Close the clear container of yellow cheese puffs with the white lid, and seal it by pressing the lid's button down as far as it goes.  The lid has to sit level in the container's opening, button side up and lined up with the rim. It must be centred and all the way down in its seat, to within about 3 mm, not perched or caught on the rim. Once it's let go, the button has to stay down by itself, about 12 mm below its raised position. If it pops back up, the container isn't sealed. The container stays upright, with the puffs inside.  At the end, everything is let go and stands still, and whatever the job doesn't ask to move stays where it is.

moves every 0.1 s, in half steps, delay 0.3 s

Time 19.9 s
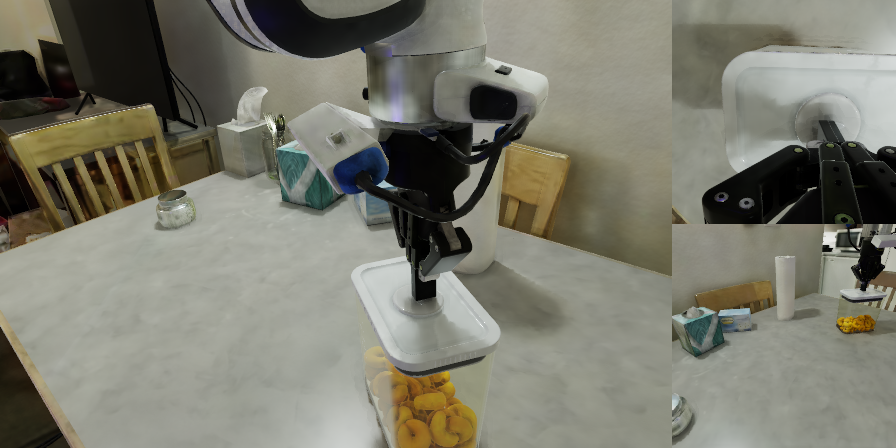C528 R519568342501600499475501597000e415455302

R496498502
R500494502
R500494502
R500494502
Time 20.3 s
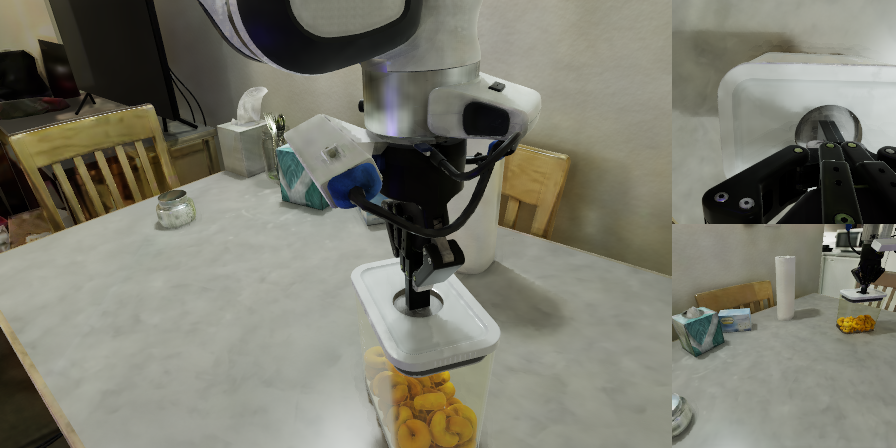C528 R517570342500600499476501597000e415455302

R500494502
R500494502
R500494502
R500494500
R500494500
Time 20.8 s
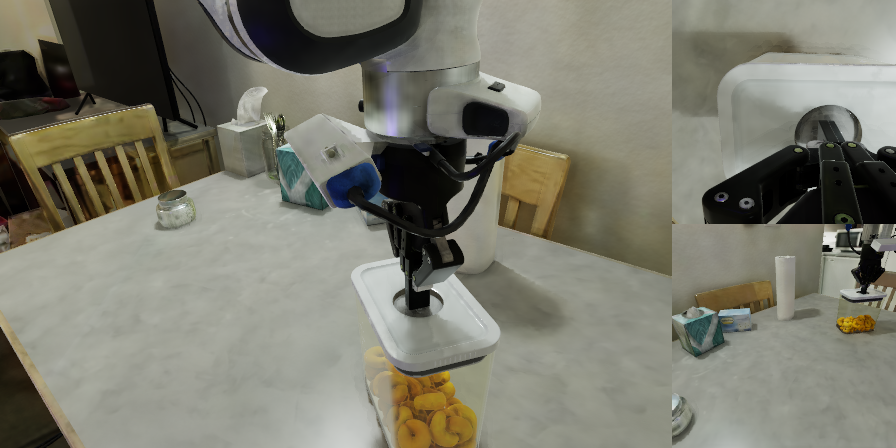C528 R517570342500600499476501597000e415455302

R502494498
R502494498
R502468498
R502444498
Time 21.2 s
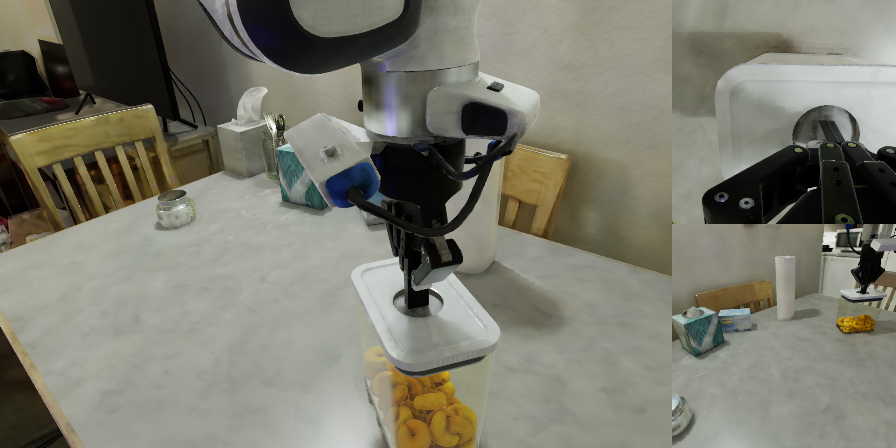C528 R517570342500600499476501597000e415455302

R500406498500498500540
R500376496500498502540
R500364494498500502540
R500364490496500500540
R502406486496500500540
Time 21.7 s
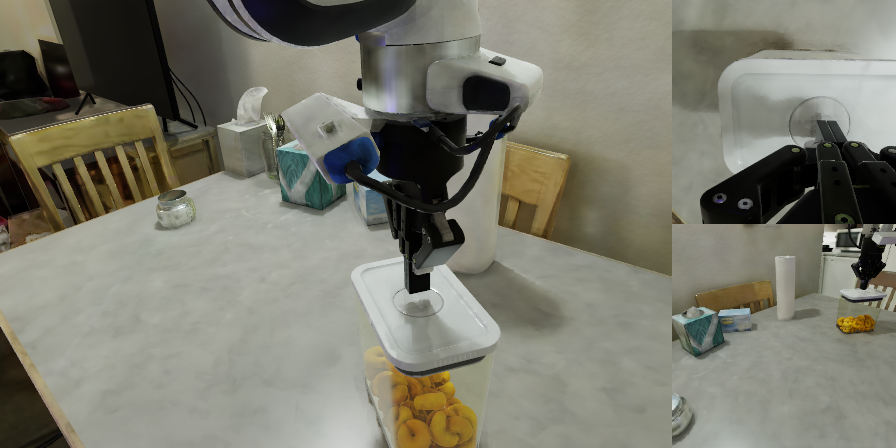C528 R517564343500600501476499597007e414453301

R502448484494500500540
R504482482492500500540
R506498482492500500540
R506502484492498500531
